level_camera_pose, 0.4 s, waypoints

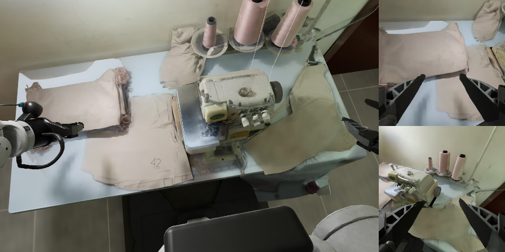R 404 520 211, -42 57 71, 85 -3 53, 82. L -363 668 225, 19 87 45, 98 -17 -7, 82. Camera 801, 0 95 32, 100 0 0
R601630303458557571585497553082 L409667306519587545598483493082

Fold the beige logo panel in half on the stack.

L411691297505599514600494503082
